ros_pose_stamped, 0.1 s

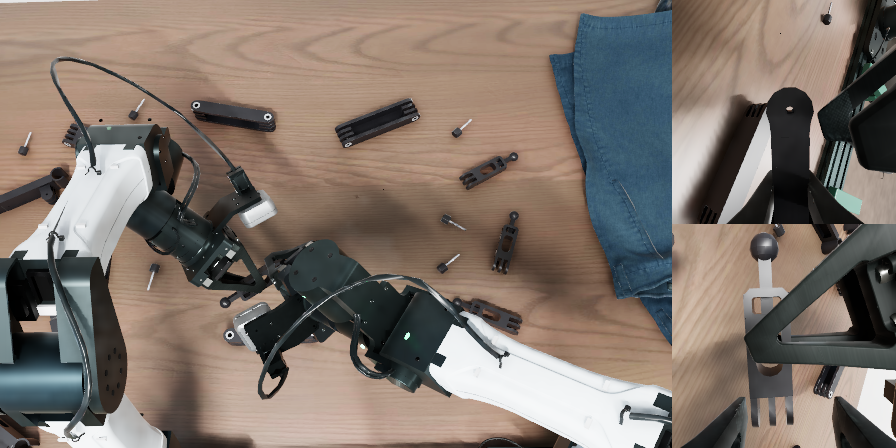R 240 97 155, 47 60 -64, 56 36 75, 40. L 235 133 130, -36 -66 -66, -61 -37 70, 13. Camera 30 19 907, 34 1 -94, -2 -100 -2
right_pose: {position: {x: 0.2397, y: 0.0972, z: 0.1552}, orientation: {x: 0.389, y: 0.819, z: 0.413, w: 0.093}}
right_gripper: {position: 0.0402}
left_pose: {position: {x: 0.2354, y: 0.1331, z: 0.1297}, orientation: {x: 0.826, y: -0.381, z: -0.027, w: 0.413}}
left_gripper: {position: 0.0134}

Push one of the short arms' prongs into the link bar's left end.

right_pose: {position: {x: 0.2258, y: 0.0781, z: 0.1287}, orientation: {x: 0.430, y: 0.817, z: 0.381, w: 0.045}}
right_gripper: {position: 0.0398}
left_pose: {position: {x: 0.2264, y: 0.1477, z: 0.1485}, orientation: {x: 0.825, y: -0.412, z: 0.005, w: 0.386}}
left_gripper: {position: 0.0000}
